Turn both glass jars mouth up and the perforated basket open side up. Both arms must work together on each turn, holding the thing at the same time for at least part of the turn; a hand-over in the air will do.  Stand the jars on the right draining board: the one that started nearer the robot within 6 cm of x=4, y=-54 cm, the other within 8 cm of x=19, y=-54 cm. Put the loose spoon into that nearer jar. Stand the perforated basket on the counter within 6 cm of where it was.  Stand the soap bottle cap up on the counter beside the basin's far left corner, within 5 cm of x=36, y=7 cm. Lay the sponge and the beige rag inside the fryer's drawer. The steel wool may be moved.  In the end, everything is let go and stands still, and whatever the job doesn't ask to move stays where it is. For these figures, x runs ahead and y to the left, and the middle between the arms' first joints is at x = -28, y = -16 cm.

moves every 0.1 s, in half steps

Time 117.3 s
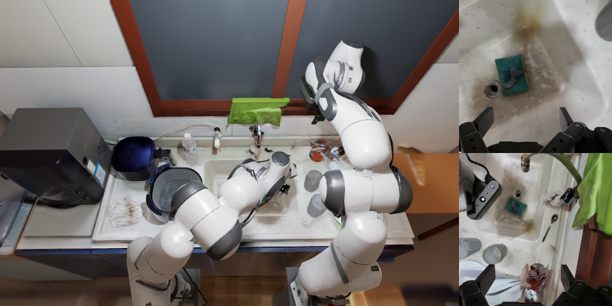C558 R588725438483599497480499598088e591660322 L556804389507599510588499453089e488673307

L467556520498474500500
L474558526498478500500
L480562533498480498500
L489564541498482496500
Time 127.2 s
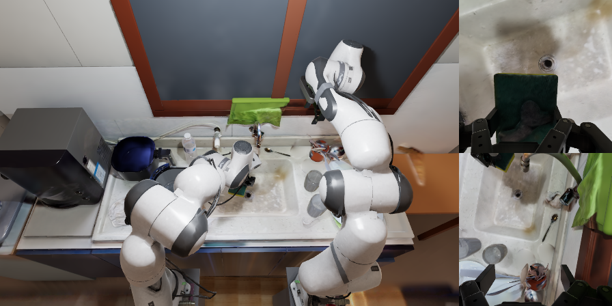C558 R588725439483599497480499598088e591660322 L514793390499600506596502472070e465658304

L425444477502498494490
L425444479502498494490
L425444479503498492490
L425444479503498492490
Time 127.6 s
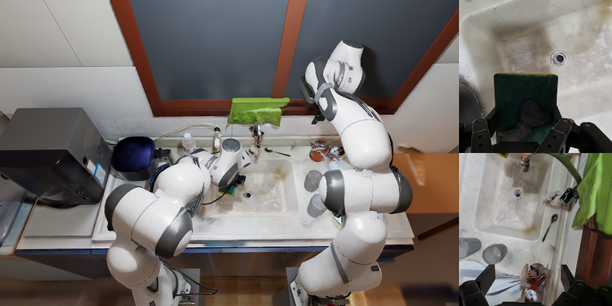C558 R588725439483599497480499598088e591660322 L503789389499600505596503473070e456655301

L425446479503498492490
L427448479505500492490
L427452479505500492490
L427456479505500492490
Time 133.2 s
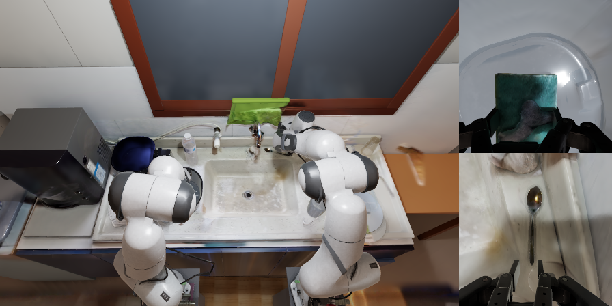C558 R581805448497598517522484596028e582674340 L438819385502600507596500473070e455661318

R502496498
R502496498
R504496498
R504506500 L502498498500500500516
R502516504 L502498498500500500516
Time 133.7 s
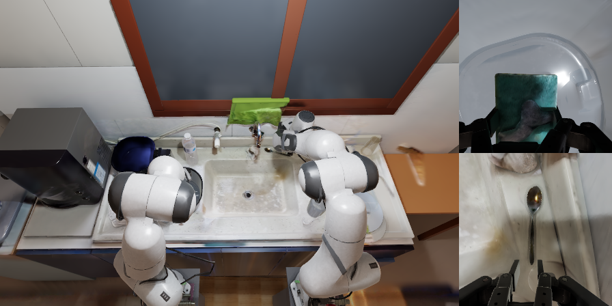C558 R581805448497599517522484596028e582674340 L438819385502600507596500473073e455661318

R499538510 L502498498500500500516
R499556516 L502498498500500500510
R497572518 L502478496
R495578522 L500458496
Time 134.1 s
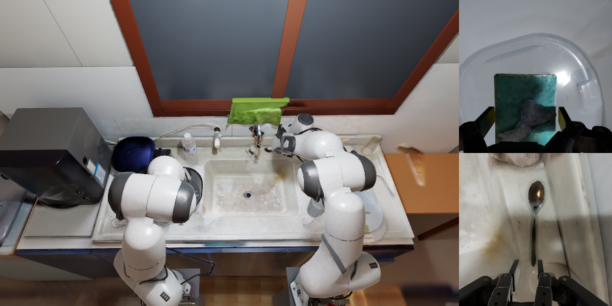C558 R582811447498599517522484596028e582676342 L437819386501600507596501473086e454660316

R492568526 L502430494
R492552528 L509408489
R492538528 L515398481499498492500
R492528528 L518392477497496490500
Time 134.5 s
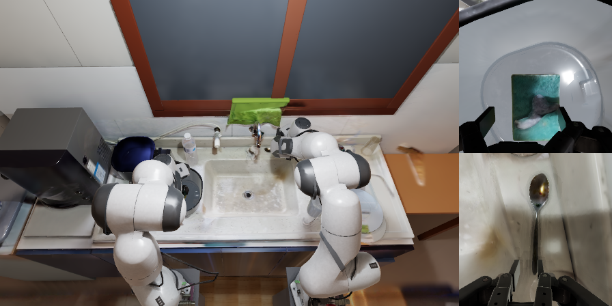C558 R582817448499599517522484596028e581680345 L434810388496600508596506472086e449656309

R492524526 L516392475497496488500
R492524524502502506500 L513392479499496486500
R493526522502502506500 L501392484501496488500
R493528520500502506500 L489392489501496490500
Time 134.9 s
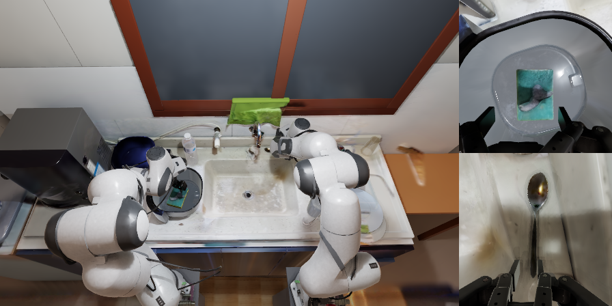C558 R582819449500599517521484596028e581682346 L434794386500600507596502472086e429652293

R493528520500502506500 L480398493500496494500
R493524522500502506500 L466400498
R493520522502502506500 L454404499
R493516520502502506500 L446410498
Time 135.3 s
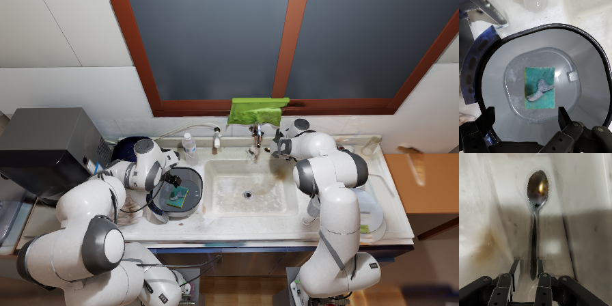C558 R582820449500599517521484596028e581683347 L430781386503600507596499473086e418653280

R493514518502502506500 L438414500
R493514518500502506500 L432416500
R493514518500502506500 L430418499
R495514516 L428418499
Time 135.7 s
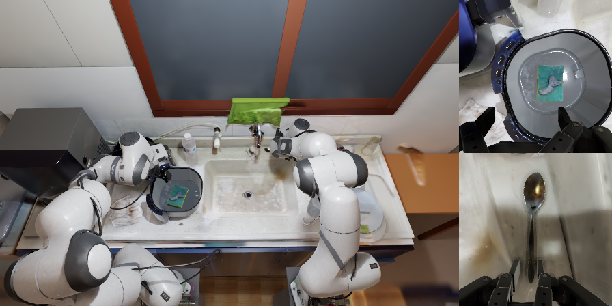C558 R581821450499598517522483596028e581683348 L422772386504600508597498474086e414654273

R497510510 L426418499
R498506506 L426418499
R498506500498496502472 L424418499498502506500
R498506496498496500472 L424418497498502506500
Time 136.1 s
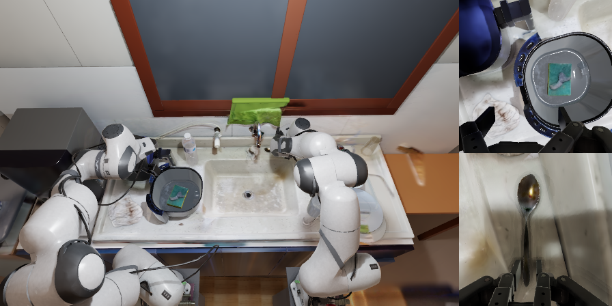C558 R581821452497598518523483596019e582685349 L411760387504600508597498474086e411656267

R498508496498498500475 L424420497498502506500
R501502492498498500486 L424420497498502506500
R501496490498498500495 L422420499498502506500
R501494490498498500495 L424422499496500506500
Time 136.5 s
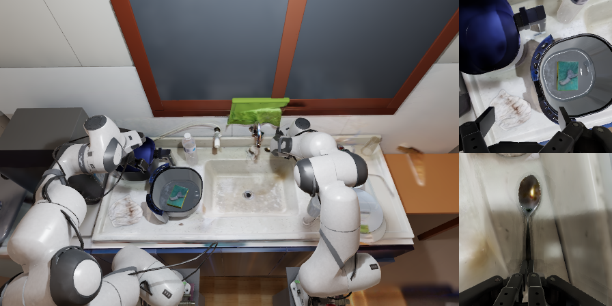C558 R581821452497598518523483596005e582685349 L401749387504600509596499474086e410657264

R501494490498500500495 L444444498496500504500
R501494490 L464466498
R501484486 L480486495
R503474484 L490494493
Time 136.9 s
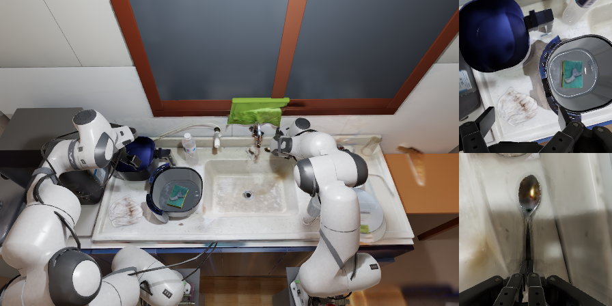C558 R581821452497598518523483596005e582684348 L396744388503600509597499474086e410657264

R506446472 L490496493
R506424462 L492494497
R507418458 L492494501
R509412449 L496496504
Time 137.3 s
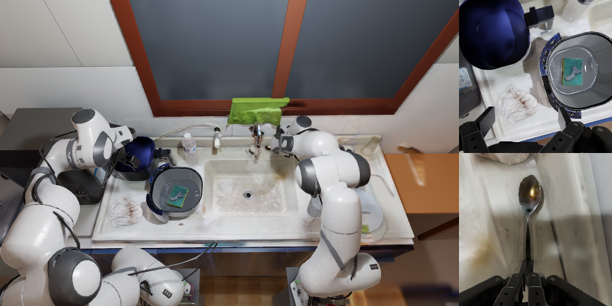C558 R580817452496598518523483596005e583682347 L396744387503600507597499474086e410657264

R510420443
R512428441
R510438443
R510446445
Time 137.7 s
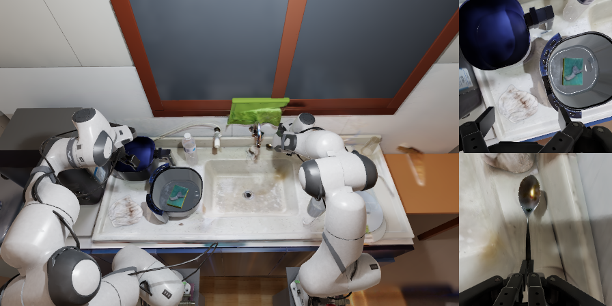C558 R581808449495598519524483596005e583676342 L396743387503600507596499473086e410657264

R509454449496498496495
R511458453496498494495
R511460455496498494495
R511460455496498494495
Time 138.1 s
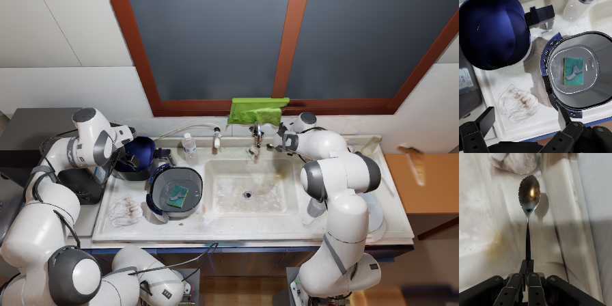C558 R581805447495598518523483596005e584674339 L395743387502600507596500473086e410657264

R509460456
R509464458
R509470460
R508474462
